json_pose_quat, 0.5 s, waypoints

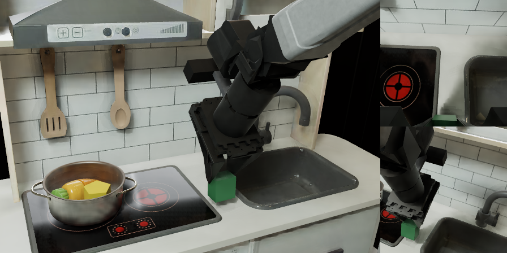R 400 37 52, 58 4 -82, 5 -100 -1, 34. Camera -120 342 384, 83 -40 -38, -42 -91 4
{"arm": {"position": [0.400, 0.037, 0.052], "rotation": [0.013, -0.953, -0.022, -0.303], "gripper": 0.034}}

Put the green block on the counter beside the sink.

{"arm": {"position": [0.403, 0.033, 0.038], "rotation": [0.002, -0.950, -0.005, -0.311], "gripper": 0.000}}
